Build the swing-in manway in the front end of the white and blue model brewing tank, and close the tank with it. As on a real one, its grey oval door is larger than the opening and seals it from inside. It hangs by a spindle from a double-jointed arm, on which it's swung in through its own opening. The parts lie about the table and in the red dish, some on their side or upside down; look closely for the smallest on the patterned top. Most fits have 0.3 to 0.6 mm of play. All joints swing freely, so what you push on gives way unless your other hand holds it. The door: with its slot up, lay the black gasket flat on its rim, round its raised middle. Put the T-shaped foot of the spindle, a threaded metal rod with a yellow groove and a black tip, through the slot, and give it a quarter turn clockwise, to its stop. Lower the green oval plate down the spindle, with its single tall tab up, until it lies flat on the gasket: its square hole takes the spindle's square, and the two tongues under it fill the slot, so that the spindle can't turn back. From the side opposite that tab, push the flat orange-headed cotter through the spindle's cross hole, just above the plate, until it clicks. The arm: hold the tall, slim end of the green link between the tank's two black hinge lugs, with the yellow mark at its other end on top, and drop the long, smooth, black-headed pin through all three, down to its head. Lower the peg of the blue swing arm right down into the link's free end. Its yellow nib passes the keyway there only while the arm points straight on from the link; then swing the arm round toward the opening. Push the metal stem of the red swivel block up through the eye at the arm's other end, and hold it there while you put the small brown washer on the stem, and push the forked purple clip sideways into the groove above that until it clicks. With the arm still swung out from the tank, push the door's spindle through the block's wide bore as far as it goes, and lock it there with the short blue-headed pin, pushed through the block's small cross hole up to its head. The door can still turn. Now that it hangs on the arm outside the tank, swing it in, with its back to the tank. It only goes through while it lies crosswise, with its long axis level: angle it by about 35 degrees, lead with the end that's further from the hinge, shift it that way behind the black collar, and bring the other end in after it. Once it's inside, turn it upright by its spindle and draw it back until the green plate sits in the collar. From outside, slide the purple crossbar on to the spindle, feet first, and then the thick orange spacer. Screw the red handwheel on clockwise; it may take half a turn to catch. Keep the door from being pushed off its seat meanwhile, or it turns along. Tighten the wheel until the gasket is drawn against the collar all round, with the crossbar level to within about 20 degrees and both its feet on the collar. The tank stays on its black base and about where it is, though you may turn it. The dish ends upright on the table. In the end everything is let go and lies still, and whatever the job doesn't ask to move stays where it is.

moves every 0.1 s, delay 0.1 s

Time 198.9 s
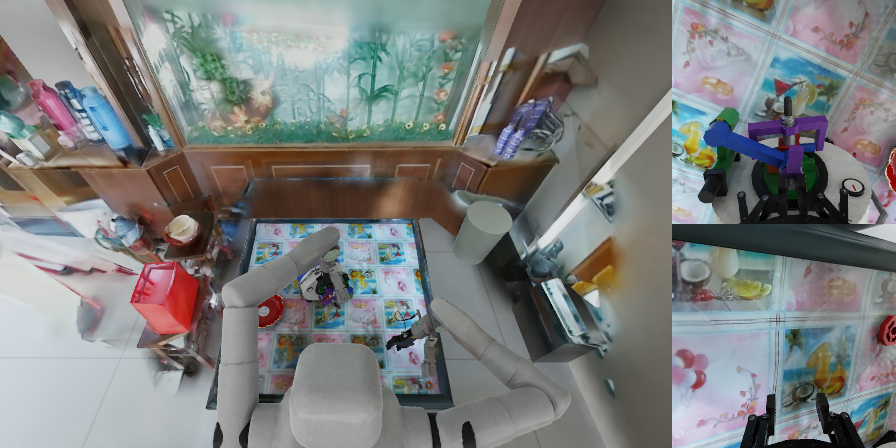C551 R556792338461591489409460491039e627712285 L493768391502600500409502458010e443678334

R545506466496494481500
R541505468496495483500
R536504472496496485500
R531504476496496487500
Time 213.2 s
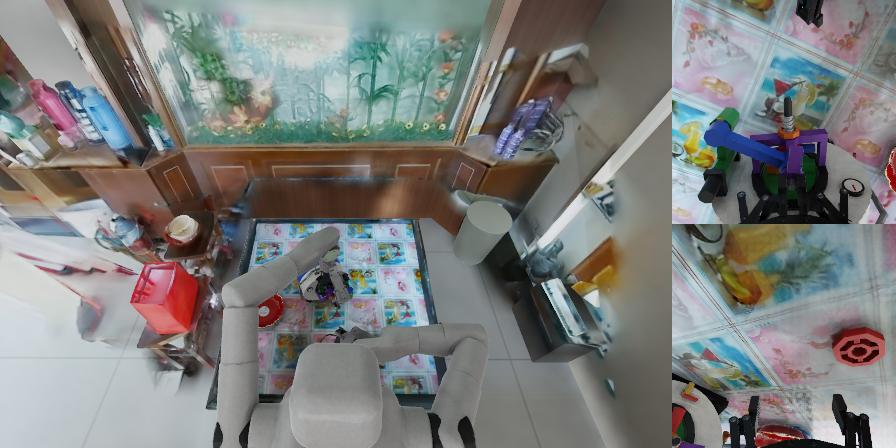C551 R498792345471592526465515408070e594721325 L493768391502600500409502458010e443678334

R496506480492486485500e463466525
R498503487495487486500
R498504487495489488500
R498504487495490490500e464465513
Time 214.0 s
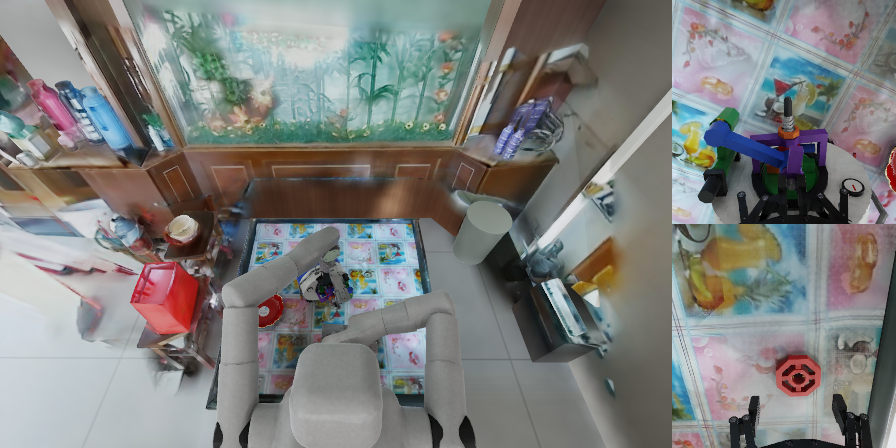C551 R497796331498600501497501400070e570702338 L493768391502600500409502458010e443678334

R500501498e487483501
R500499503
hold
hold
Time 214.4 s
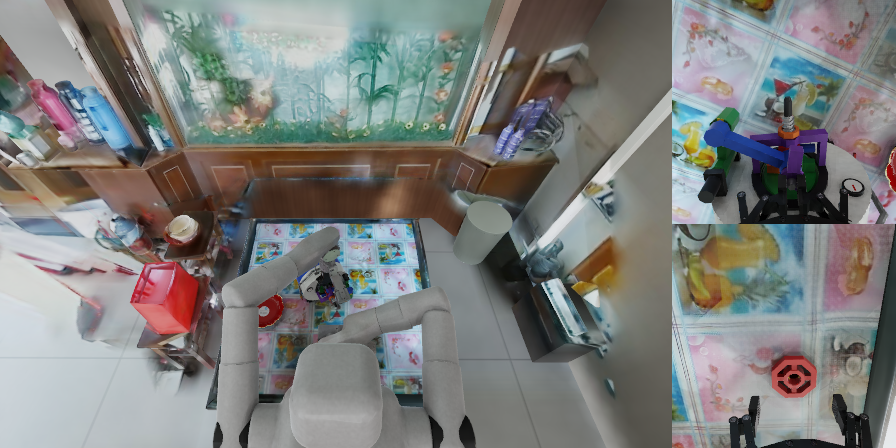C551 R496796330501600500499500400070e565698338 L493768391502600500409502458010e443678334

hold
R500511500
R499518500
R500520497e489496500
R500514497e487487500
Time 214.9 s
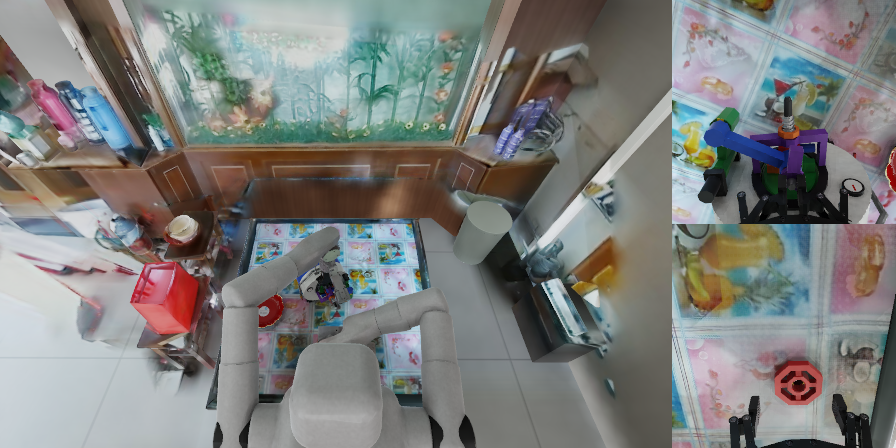C551 R496801331501600500499500400070e564699338 L493768391502600500409502458010e443678334

R502509502
R501509502
R500509499e492494500
R500509497e490492499
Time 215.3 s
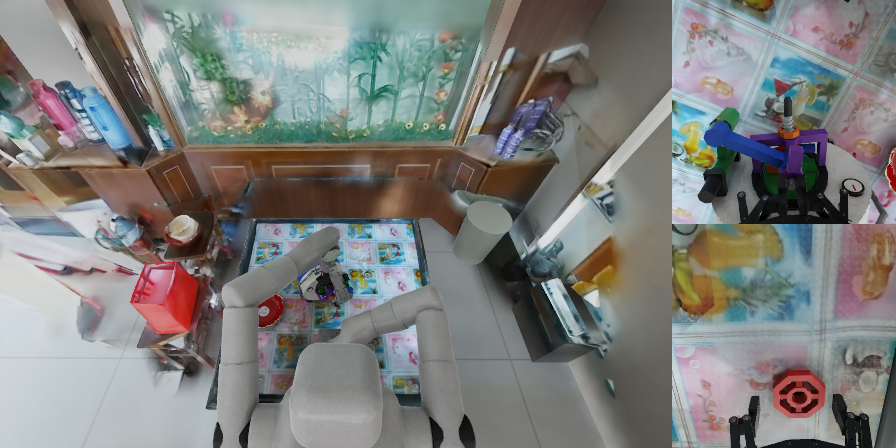C551 R496805331501600500499500400070e561697338 L493768391502600500409502458010e443678334

R500507501
R500507501
R500505500
R500504498499500501489
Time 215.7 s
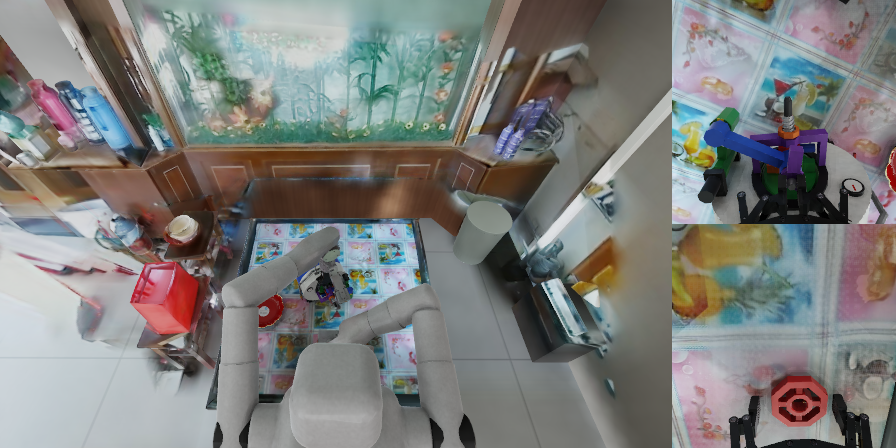C551 R496808331501600500499500400070e558695338 L493768391502600500409502458010e443678334

R500504498499500501488
R502503498499500500489e497497500
R501502499500500500495e497496500
hold
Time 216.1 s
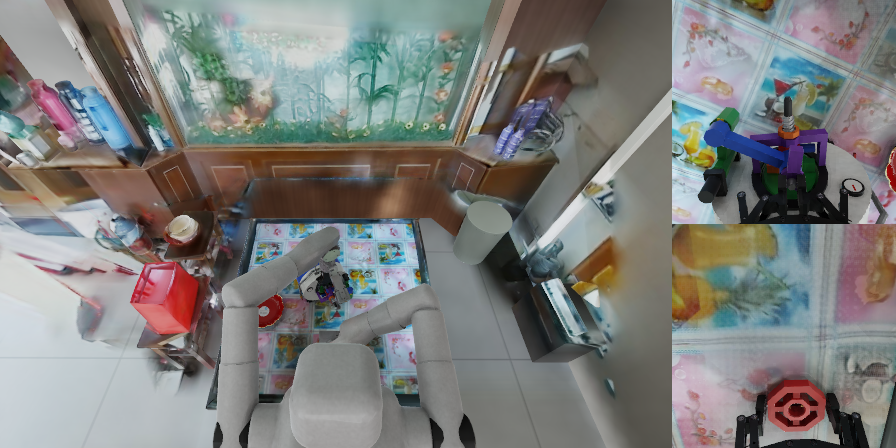C551 R496809330500600499499499400057e558696338 L493768391502600500409502458010e443678334

hold
hold
hold
R500500500500500500460
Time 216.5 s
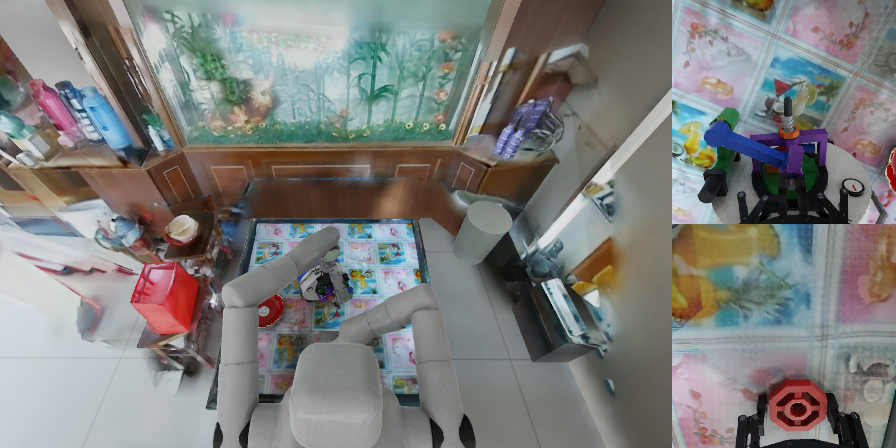C551 R496809330500600500499500400056e557695338 L493768391502600500409502458010e443678334

R500500500500500500460
R500500500500500500460
R500500500500500500460
R500500500500500500460
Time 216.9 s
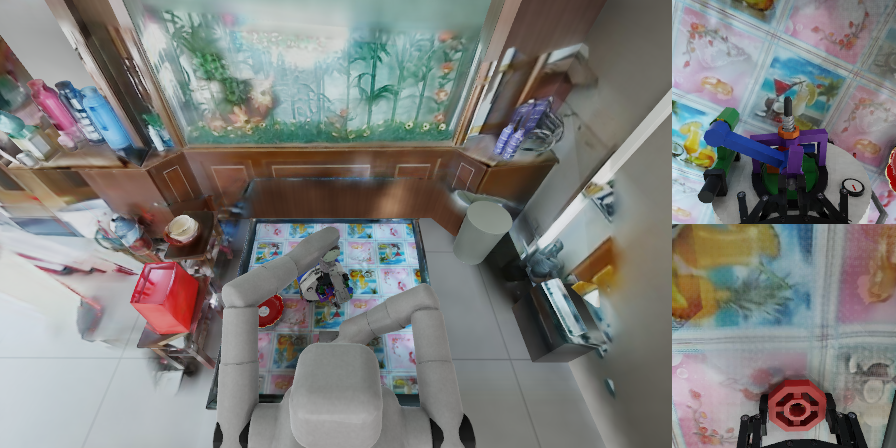C551 R496809330500600500499500400052e557695338 L493768391502600500409502458010e443678334

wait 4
R500487500
R500474500
R499473507500505506490
R500480512500511511490
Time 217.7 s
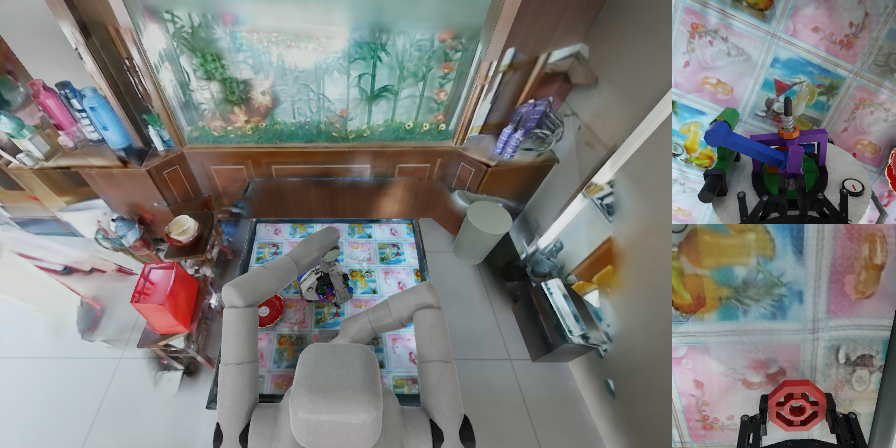C551 R496803330499600499498499400052e560692338 L493768391502600500409502458010e443678334

R503484516500516516490
R503484517500518519490e554498492
R505485518499520520490e556503487
R506485519499520520490
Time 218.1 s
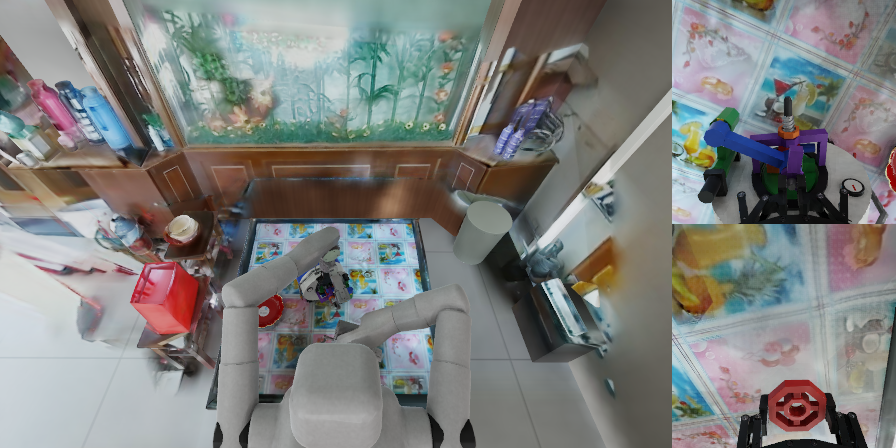C551 R495796336475597503477497403051e578690335 L493768391502600500409502458010e443678334

R506486518499520520490
R506486516499520520490
R506486516499520520490
R506487516498520520490
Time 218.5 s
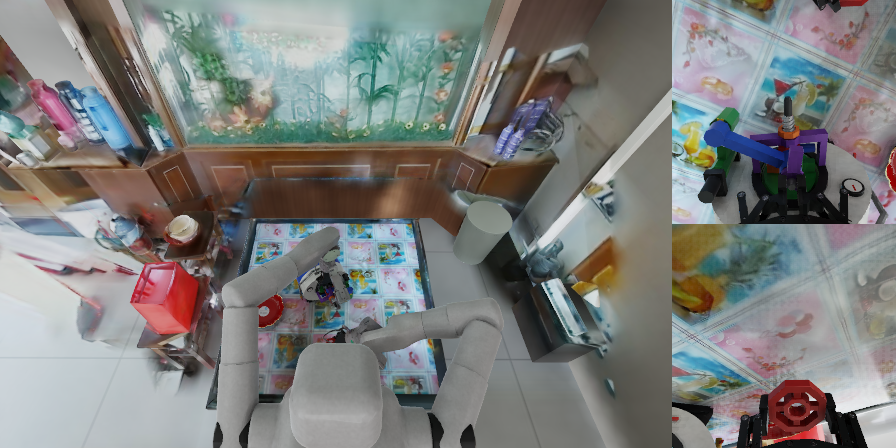C551 R496790343450585514453487412051e597694327 L493768391502600500409502458010e443678334

R506488516498519520490
R505489515498519520490
R505491514498519520490
R505494514498519520490
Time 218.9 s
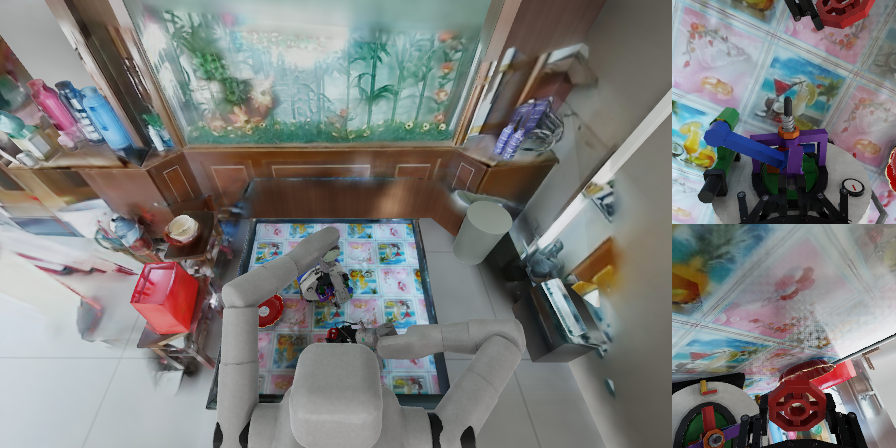C551 R497783351433567531438471428051e610702317 L493768391502600500409502458010e443678334

R506499514498519519490e515530480
R506502513498519520490e510532482
R506506513498520520490
R506508512498519519490
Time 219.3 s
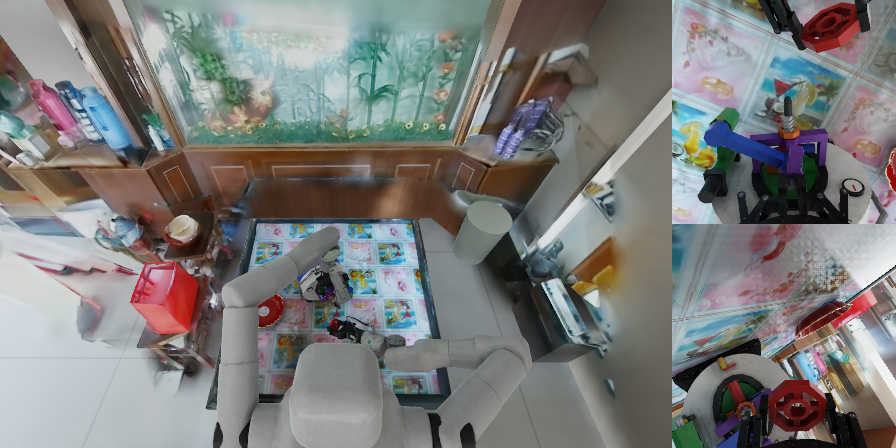C551 R499780358427545551432451446051e615712310 L493768391502600500409502458010e443678334

R504507512498518520490
R503507512498518520490
R502508511497517519490
R501507509498516519490
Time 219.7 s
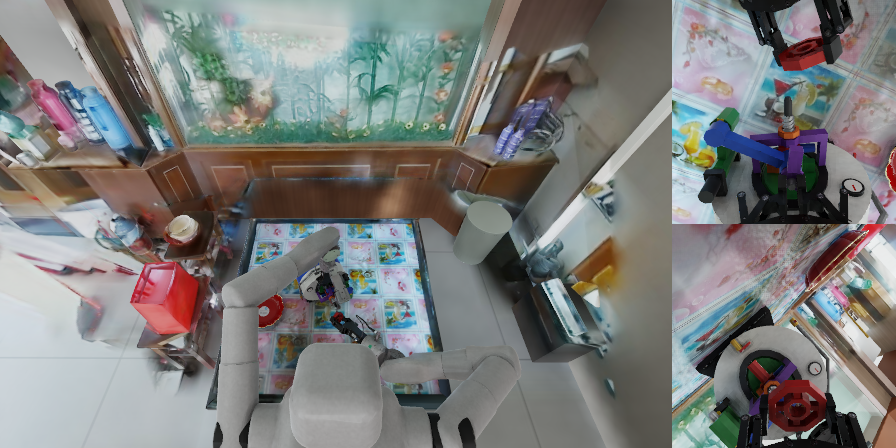C551 R501781365434524571437432464051e612724308 L493768391502600500409502458010e443678334

R501506509499515517490
R500507508498514515490
R500505507498512513490e487533484
R499504506499510512490e489532480
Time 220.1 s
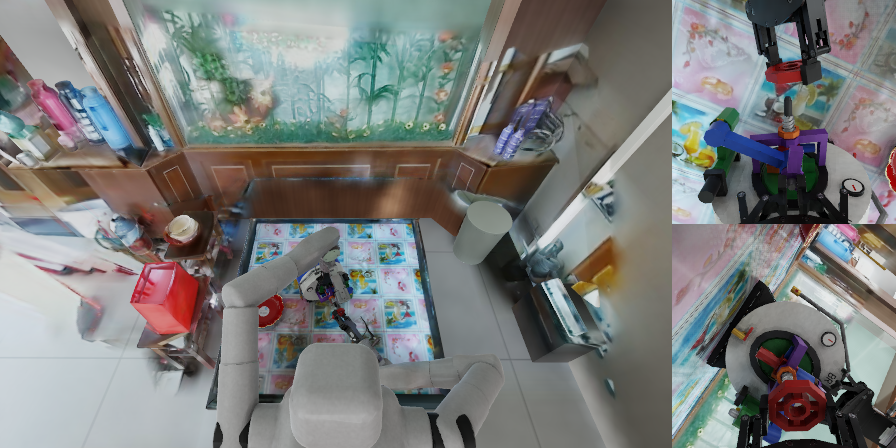C551 R502781370446510584448418477051e606737305 L493768391502600500409502458010e443678334

R502505504499509510490
R501506503498507508490
R500503502499505505490
R500502502500504504490e496515484
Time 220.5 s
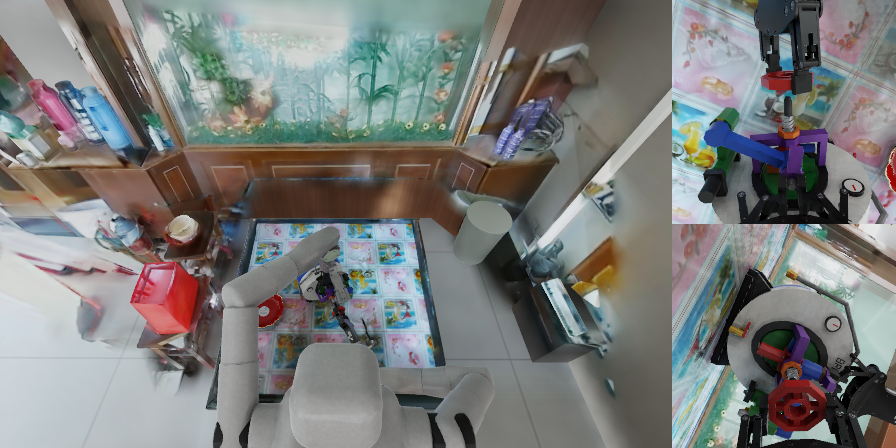C551 R502782373456504589457411483051e602746300 L493768391502600500409502458010e443678334

Re499512485
R502505499
R501503499
hold
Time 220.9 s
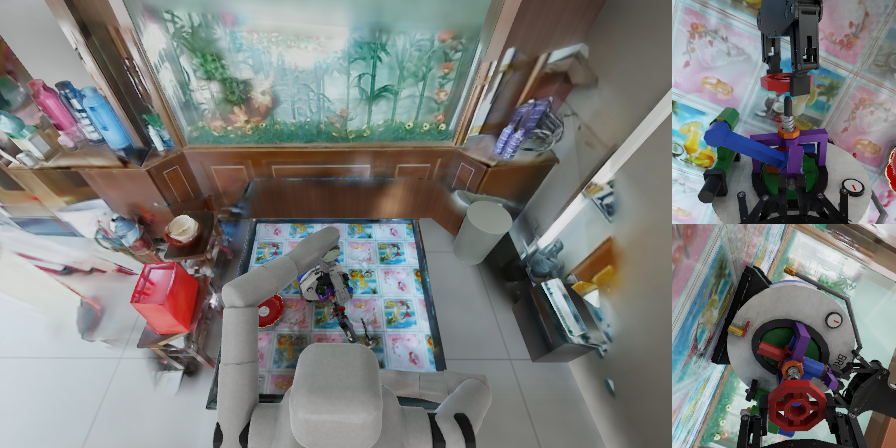C551 R502782373458502591459410484051e601750297 L493768391502600500409502458010e443678334

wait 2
R499501502
R498501504
R498500504
R497499505
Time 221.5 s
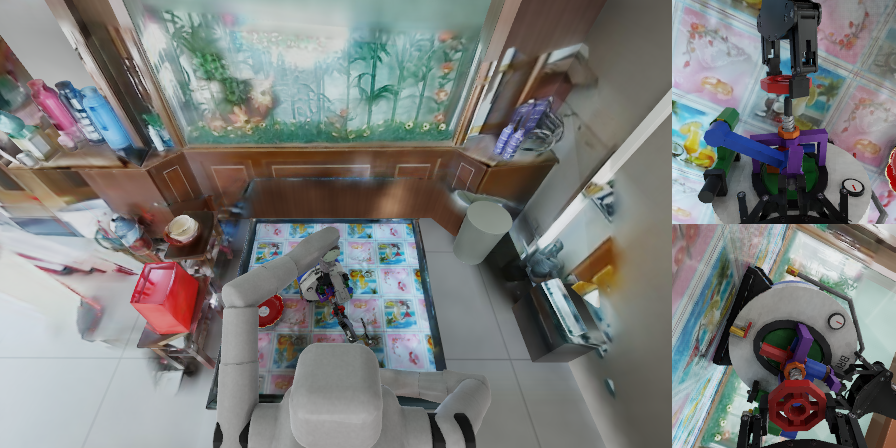C551 R502783374458503591459410484051e600750297 L493768391502600500409502458010e443678334

R496498506500499499490e498506492
R496498507e498508490
R499502506
R499503503
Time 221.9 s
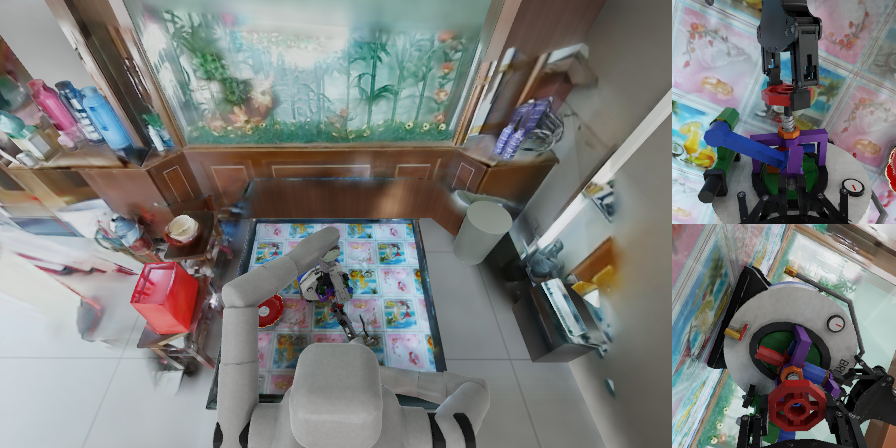C551 R501782376457503590459411483051e599752295 L493768391502600500409502458010e443678334

R498501503
R497500505
R497500506e496506495
R497499507e495506495
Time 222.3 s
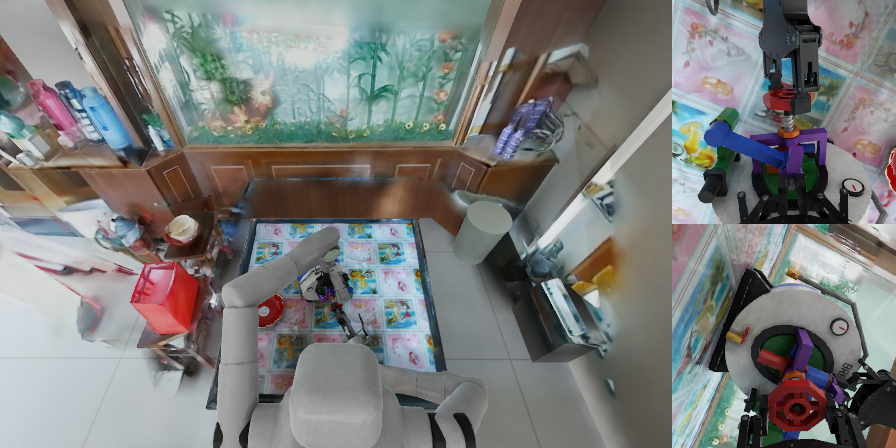C551 R500783378457503590459411483051e598753295 L493768391502600500409502458010e443678334

R498502505
R497501505
R499501503
hold
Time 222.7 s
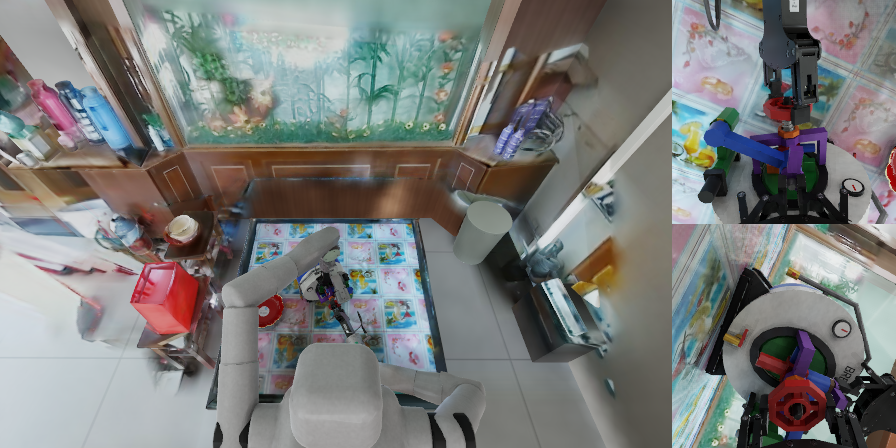C551 R499783380457503590459410484051e597754294 L493768391502600500409502458010e443678334

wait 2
R499500502
R499500503
R499500503
R500500500
R500500500
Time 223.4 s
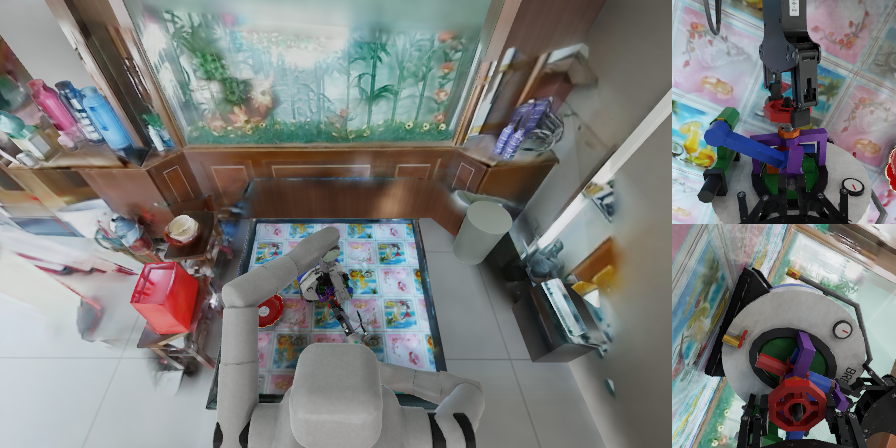C551 R499783381457503590459410484051e596754295 L493768391502600500409502458010e443678334

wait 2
R500500500496500507490
R500500500492500514490
R500501499491501517490
R500501498492501517490
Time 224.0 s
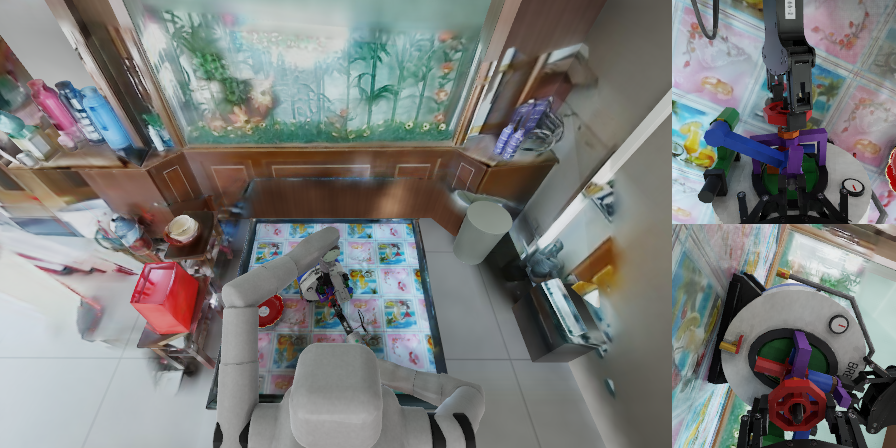C551 R498783381457504590471405490051e596756292 L493768391502600500409502458010e443678334

R500501498491501517490
R500502499491501517490
R499501498491501517490
R500502498491501517490
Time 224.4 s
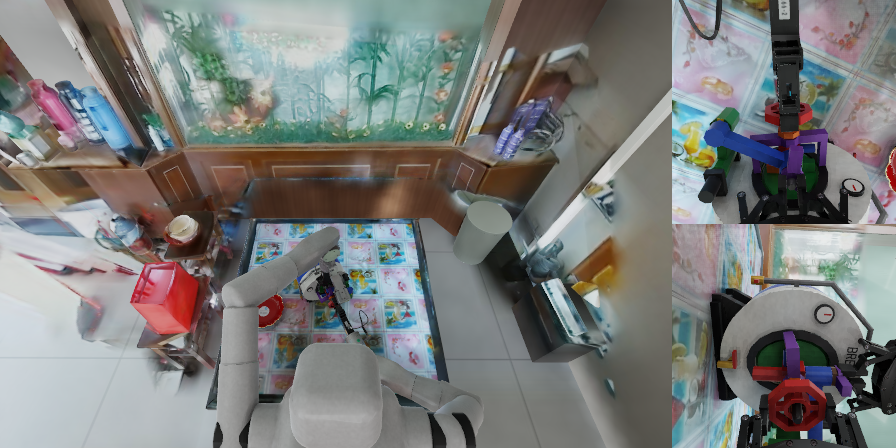C551 R498783381457503590496400502051e594759286 L493768391502600500409502458010e443678334

R500500499491500518490
R500501499491500517490
R500501499491501517490
R500501499491501517490
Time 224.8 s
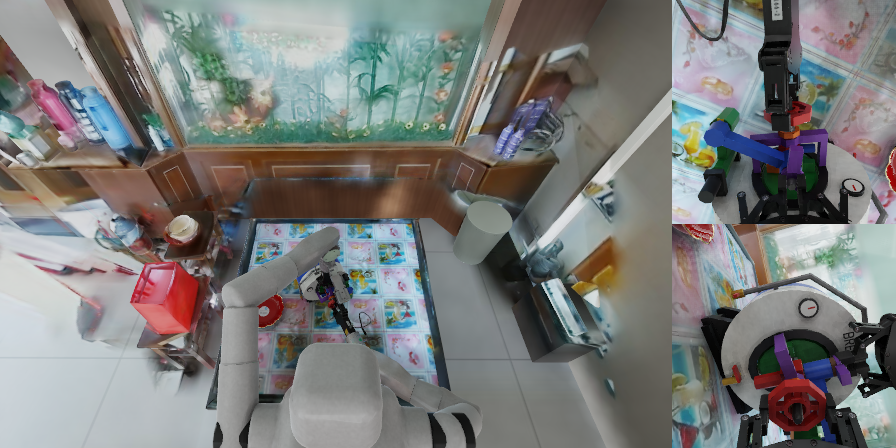C551 R498783381456503590522403514051e593761282 L493768391502600500409502458010e443678334

R500501499491501517490
R500501499492501517490
R500500499492501517490
R500501499491501517490
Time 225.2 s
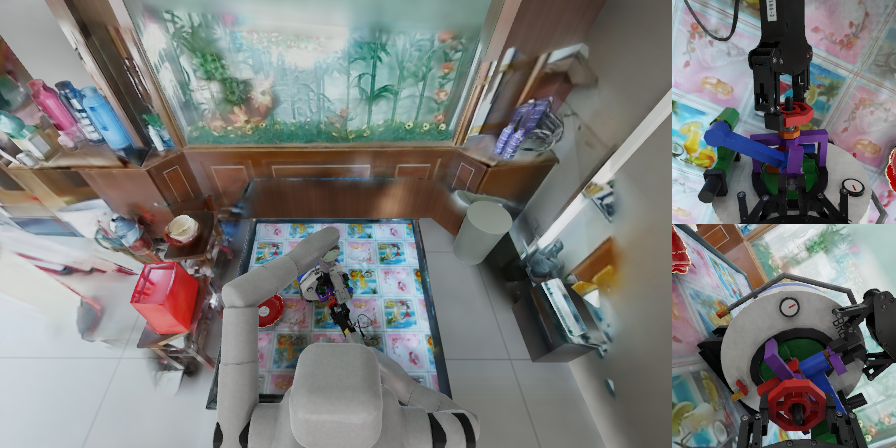C551 R498782381456502590546414524051e590764277 L493768391502600500409502458010e443678334

R500500499491501517490
R500500499491501517490
R500500499491500517490
R500500499492500517490
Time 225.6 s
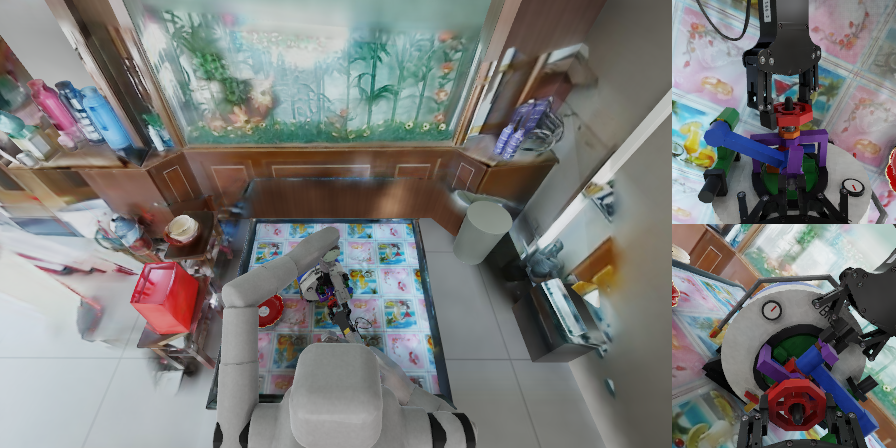C551 R498782381456502590566432534051e588765273 L493768391502600500409502458010e443678334

R500500499491501517490e490505486
R500501499491501517490e489506486
R500500499491501517490
R500501499491501517490
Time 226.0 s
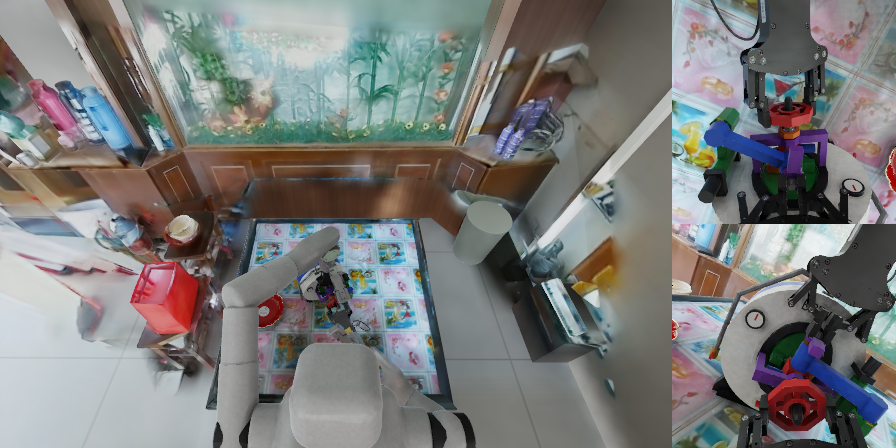C551 R498782381456502590580456540051e585767269 L493768391502600500409502458010e443678334

R499500499491500517490
R499500499491500517490
R500500500492501517490
R500500500492501517490
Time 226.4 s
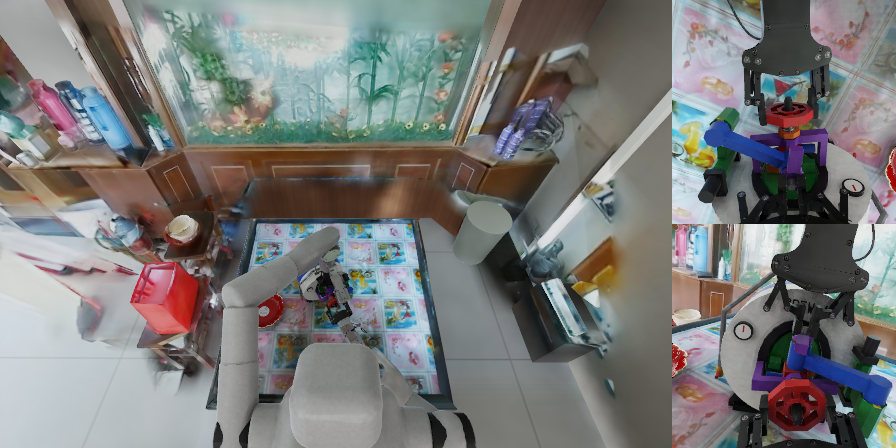C551 R498782381456502590588483543051e582768266 L493768391502600500409502458010e443678334

R500500500491501517490
R500500499491500516490
R499500499492500517490
R500500499492501517490e488503489
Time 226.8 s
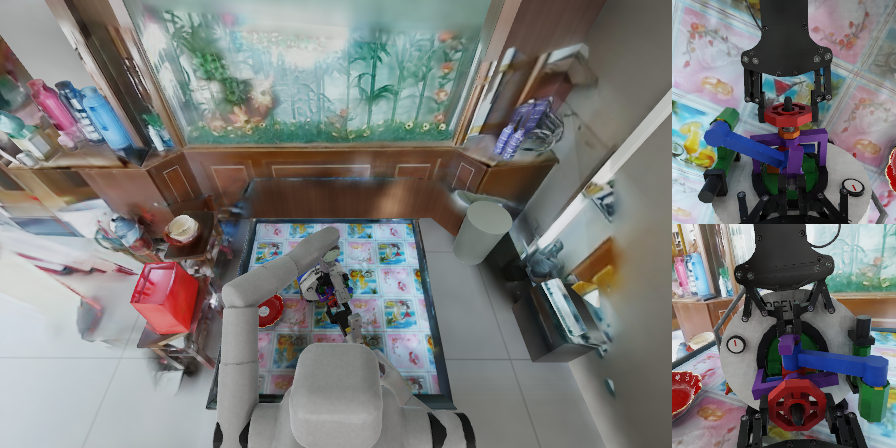C551 R498782382456501590589511543051e579769263 L493768391502600500409502458010e443678334

R500500499491501517490
R500500499491501517490
R500499500491501517490
R500500500491501517490
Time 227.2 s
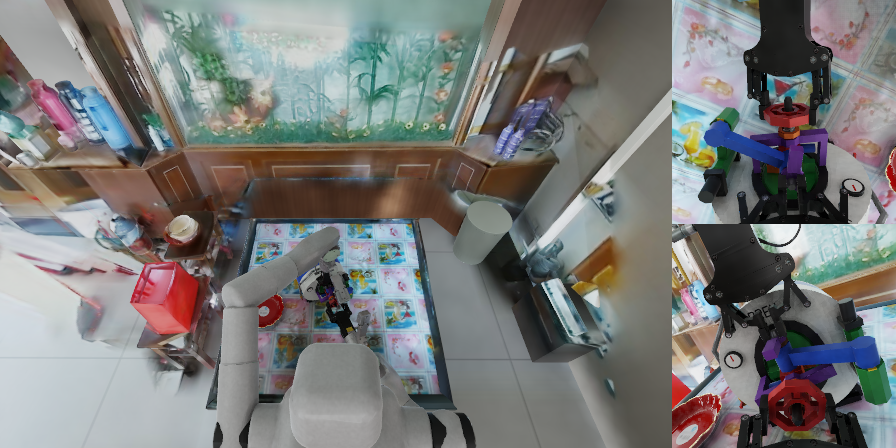C551 R498782382457501590584538539051e575770260 L493768391502600500409502458010e443678334

R500499500492500517490
R500500499492500517490
R501500500491501516490
R500500500491501517490
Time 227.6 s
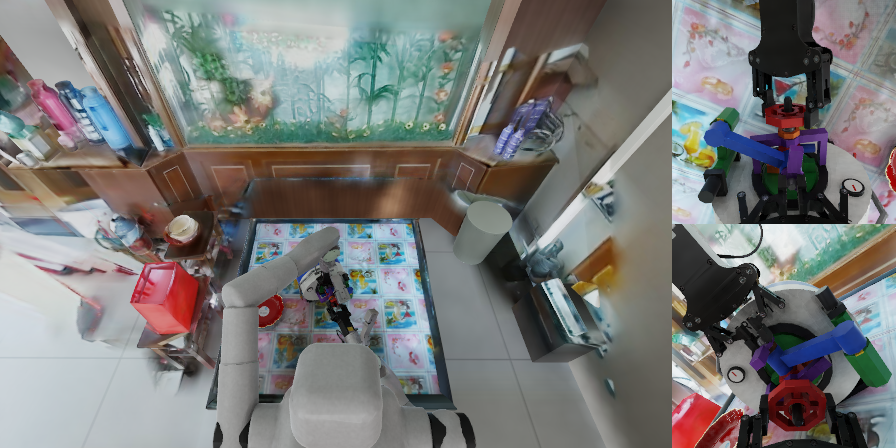C551 R498782382457501590571563533051e571770258 L493768391502600500409502458010e443678334

R500499499492501517490
R500500499492501517490
R500500500491500517490
R500500500491500516490
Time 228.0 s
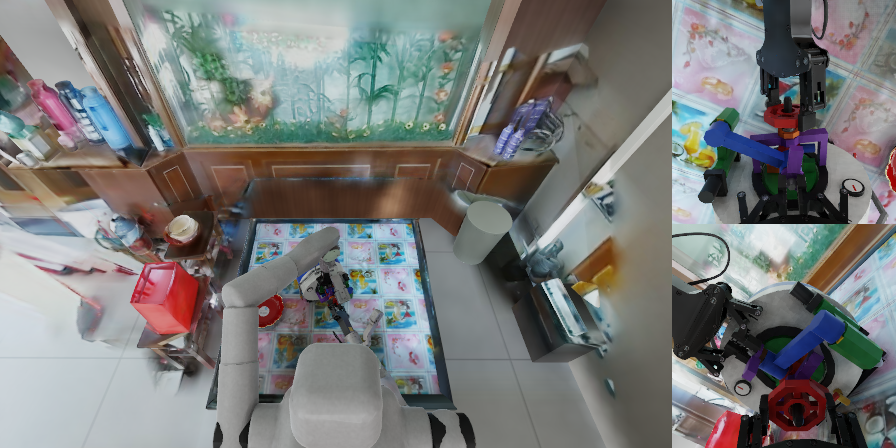C551 R498782382457501590552582524051e568771255 L493768391502600500409502458010e443678334

R501499500491501516490
R500500499491501517490e500500499
R500500499492501517490e503500501
R500500500493500516490
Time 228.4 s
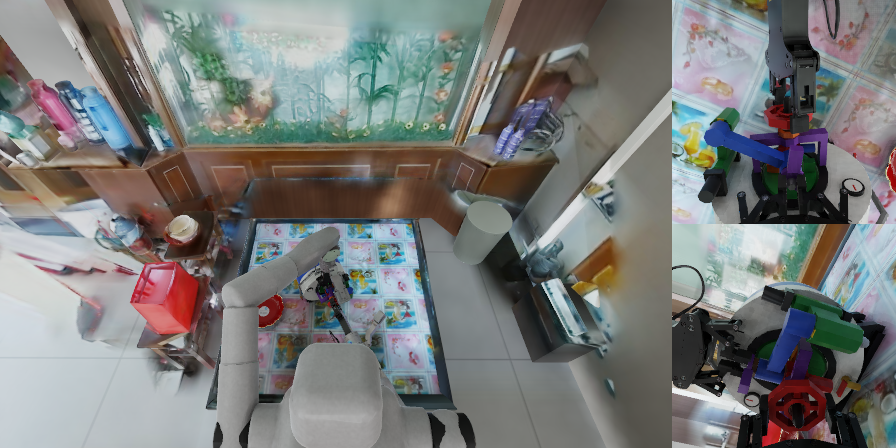C551 R498782382458502591529595512051e565771254 L493768390502600500409502458010e443678334

R500500500496500509490
hold
hold
hold
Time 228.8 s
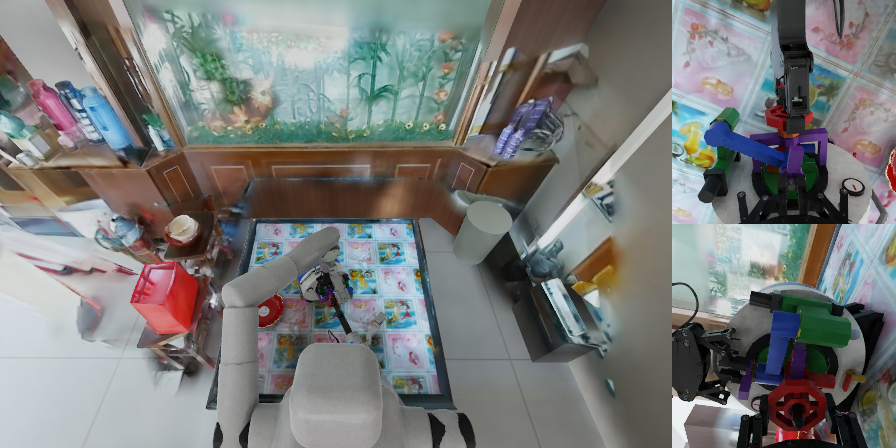C551 R498782382458501591518598507051e565771254 L493768391502600500409502458010e443678334

R501500499500500500515
R501500499500500500515
R500500500500500500512
hold
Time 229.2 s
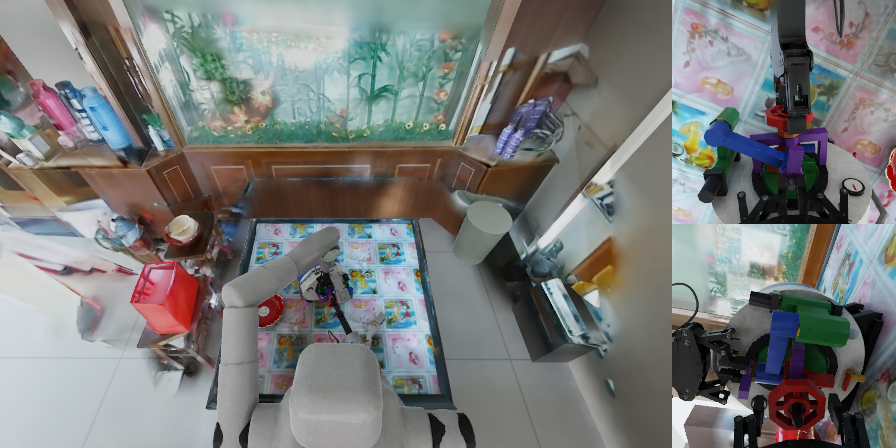C551 R498782382458501591518598507063e565771254 L493768391502600500409502458010e443678334

hold
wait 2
R500500500510499480500
R500499500520499460500
R500499500523499454500
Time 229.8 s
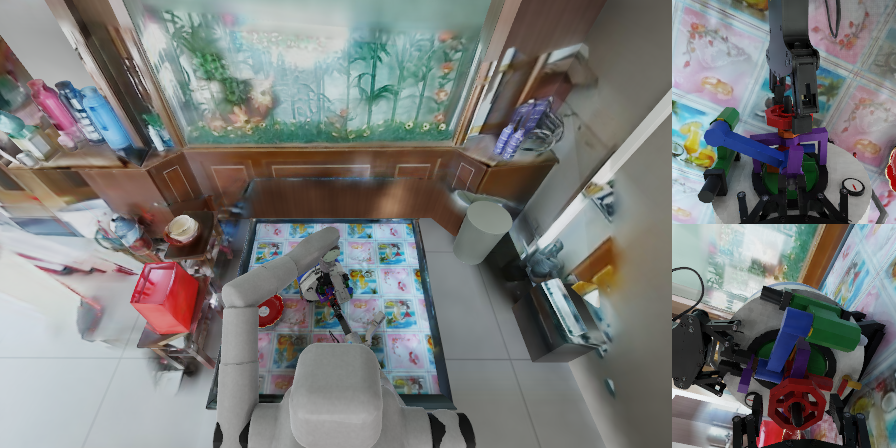C551 R498782382458501591538591516064e568771255 L493768391502600500409502458010e443678334

R499499500524498454500
R499500500524498454500
R501500501523499453500
R500500500523498453500
